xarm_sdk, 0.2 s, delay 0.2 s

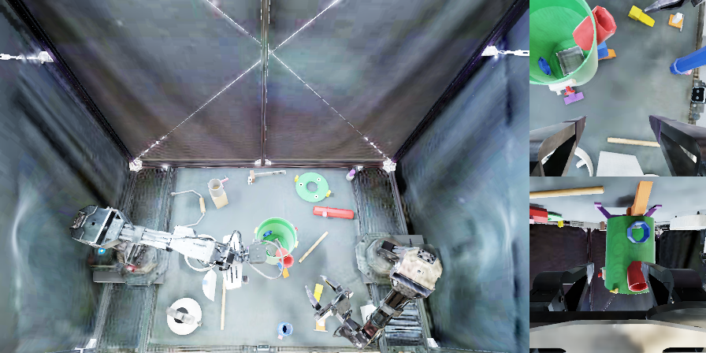R -107 -179 135, 80 56 -22, -57 82 0, 59. L -78 59 270, -1 -39 -92, -99 -12 6, 62. Camera -248 10 1228, 45 -1 -89, 0 -100 1
right.set_servo_cartesian([-107.3, -179.2, 134.5, 178.7, 77.5, -146.5])
right.set_gripper_position(804)
left.set_servo_cartesian([-77.7, 59.3, 270.5, 176.3, -22.6, -81.8])
left.set_gripper_position(843)

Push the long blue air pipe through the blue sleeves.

right.set_servo_cartesian([-107.5, -179.4, 134.9, 179.4, 76.8, -145.9])
right.set_gripper_position(805)
left.set_servo_cartesian([-126.6, 30.1, 261.2, 177.1, -25.1, -91.6])
left.set_gripper_position(850)
